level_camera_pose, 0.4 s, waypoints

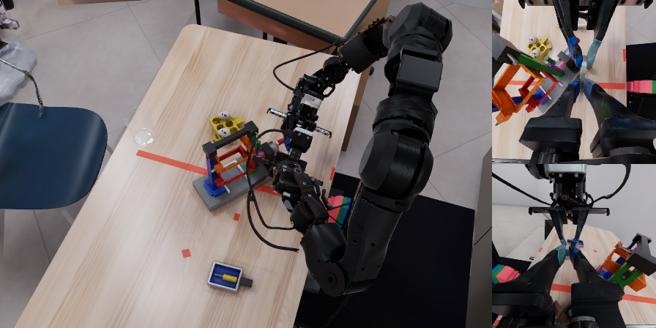R 111 973 672, -29 1 -96, -93 -24 28, 6. L 97 990 639, 3 71 70, 93 24 -28, 6. Camera 1151, 0 84 54, 100 0 0
R528743418471501404407476528006 L524747410503571570593524472006

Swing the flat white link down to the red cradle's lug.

R528744418471501404407476528019 L524748409503572570593523472000
